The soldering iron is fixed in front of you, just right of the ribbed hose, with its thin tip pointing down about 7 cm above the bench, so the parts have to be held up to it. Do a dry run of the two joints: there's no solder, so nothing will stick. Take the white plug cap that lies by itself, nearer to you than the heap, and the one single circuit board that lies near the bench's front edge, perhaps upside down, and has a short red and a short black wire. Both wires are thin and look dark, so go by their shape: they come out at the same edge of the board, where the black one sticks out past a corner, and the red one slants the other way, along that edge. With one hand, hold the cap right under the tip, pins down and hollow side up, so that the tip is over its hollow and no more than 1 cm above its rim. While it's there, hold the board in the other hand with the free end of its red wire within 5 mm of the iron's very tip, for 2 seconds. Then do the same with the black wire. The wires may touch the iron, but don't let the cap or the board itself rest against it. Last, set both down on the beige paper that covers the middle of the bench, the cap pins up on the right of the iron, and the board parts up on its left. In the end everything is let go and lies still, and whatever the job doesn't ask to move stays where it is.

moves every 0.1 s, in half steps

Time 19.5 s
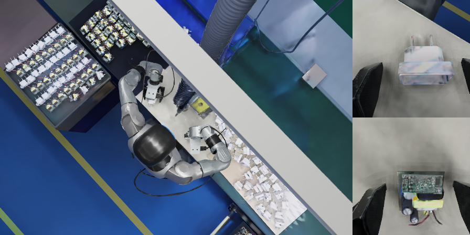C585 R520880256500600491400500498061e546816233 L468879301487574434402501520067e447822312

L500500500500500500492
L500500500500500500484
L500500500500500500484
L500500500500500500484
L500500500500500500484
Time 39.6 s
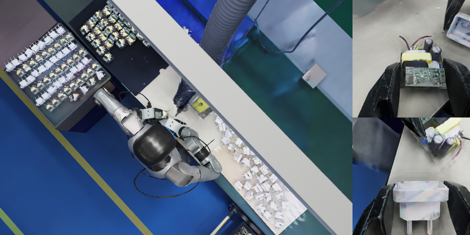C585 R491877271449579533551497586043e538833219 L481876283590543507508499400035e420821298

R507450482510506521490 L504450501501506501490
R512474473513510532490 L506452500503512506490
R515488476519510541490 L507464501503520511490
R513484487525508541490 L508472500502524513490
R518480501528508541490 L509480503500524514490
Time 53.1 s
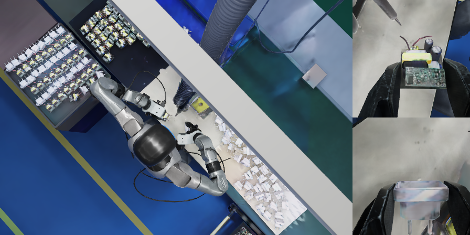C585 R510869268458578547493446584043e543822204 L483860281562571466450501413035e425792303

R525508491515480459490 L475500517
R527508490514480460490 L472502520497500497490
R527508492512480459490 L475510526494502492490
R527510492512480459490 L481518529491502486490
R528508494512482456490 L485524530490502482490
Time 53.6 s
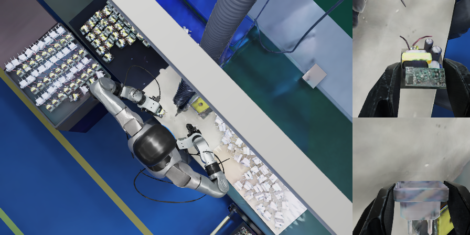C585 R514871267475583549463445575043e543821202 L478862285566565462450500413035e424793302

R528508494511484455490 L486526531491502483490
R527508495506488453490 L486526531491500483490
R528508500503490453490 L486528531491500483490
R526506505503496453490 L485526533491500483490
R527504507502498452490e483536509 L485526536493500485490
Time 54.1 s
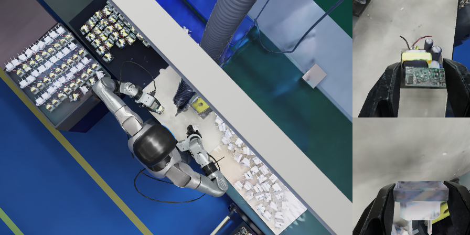C585 R519873266498586551440459568043e542824204 L476868290573551455448500415035e424806304

R527500509502504452490e480542514 L486526537493498485490
R530498512501506450490 L486528537493498485490
R530496515499506449490 L489526531497498489490
R528500511498508451490 L490524524
R530502509498508451490 L493520516
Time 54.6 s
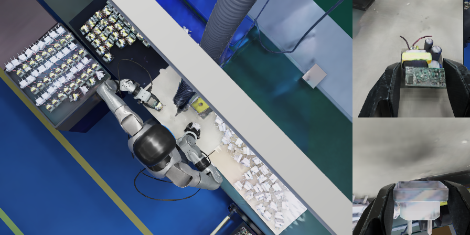C585 R522873270529581550431482570043e538832209 L474873294578542452447501415035e425818304

R530504509498508451490 L495518511
R526512505497506460490 L494516509
R520518503497504472490 L496514507
R516520501497504480490 L496512507
R508514500500502489490 L497508506
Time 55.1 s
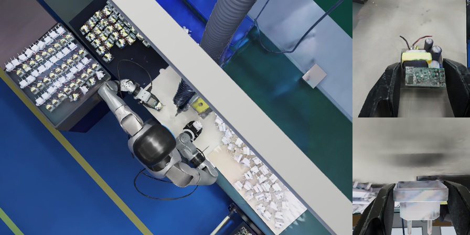C585 R526875271548573548430499572043e534837214 L474876295578542453448501415035e425821303

R506512497500502494490 L497508506
R504512496 L499510507
R506516497 L497512506
R503516500 L497510509
R501512499 L497506509
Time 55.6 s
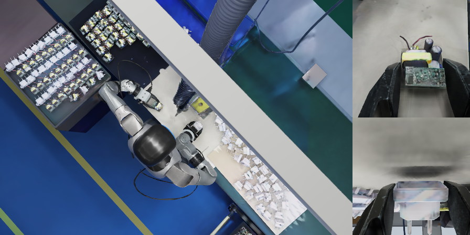C585 R526878271549573547431500572043e533838213 L474877295577542453447501415035e426822303

R500506500 L499504507
L499502507
L499502507
L499502507
L499502504
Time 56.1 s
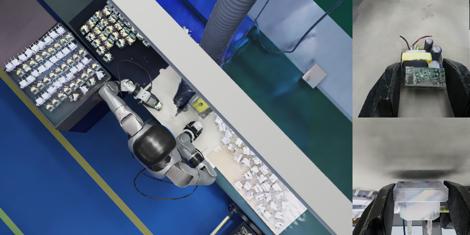C585 R526879271550573547431500572043e533838213 L474878295578542453448501415035e426822303

hold
hold
hold
R501500499500500500528 L500500500500500500535
R501500499500500500528 L500500500500500500536
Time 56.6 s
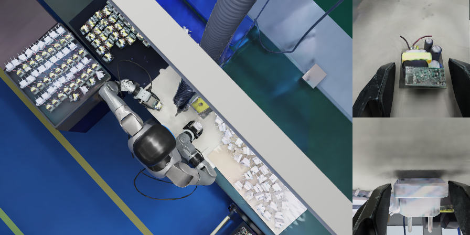C585 R526879271550573548431500572059e533838213 L474878295578542453448501414055e426822303

R500500500500500500518 L500500500500500500524
L500500500500500500506
hold
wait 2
R503472497496500504500 L497474503
R503446494493500507500 L493446504
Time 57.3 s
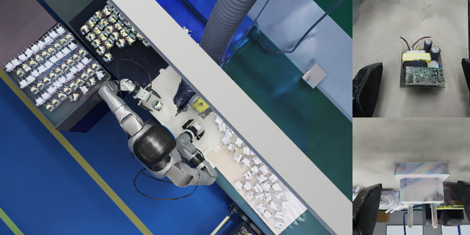C585 R527876271550573547431500572069e534836215 L473875296577543453448501415069e425820303

R508418486486500514500 L483416509
R512406479481500520500 L476404513
R507436482485500516500 L483434506
R494490469483508514500 L496470499
R485528466485508513500e498506493 L501494496
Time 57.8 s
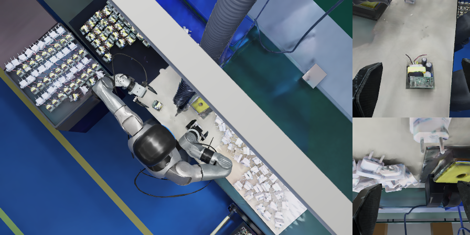C585 R529863269542580542430500572069e547818224 L470862298578543454448501414069e423807304

R498506490496502504500e498510487
Re498508487
R506494503
R504496504
hold
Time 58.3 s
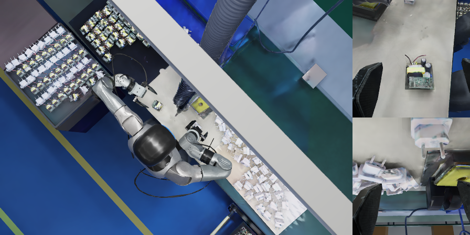C585 R529863268542581541430500572069e547819223 L470862298578542453448501414069e423807304

hold
hold
hold
hold
hold
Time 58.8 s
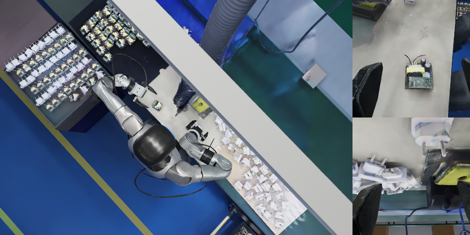C585 R529863268542581541430500572069e547819223 L470862298578542453448501414069e423807304

hold
hold
hold
hold
hold
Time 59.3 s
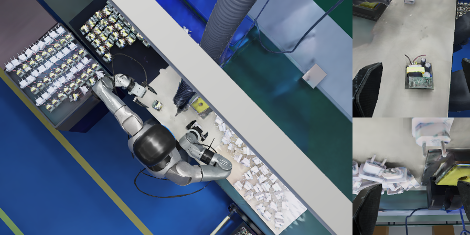C585 R529863268542581541431500572069e547819223 L470862298578542453448501414069e423807304

hold
hold
hold
hold
hold
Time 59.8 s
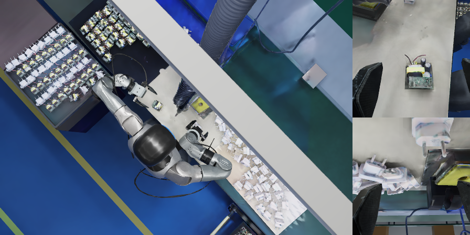C585 R529863268542581541431500572069e547819223 L470862298578542453448501414069e423807304

done
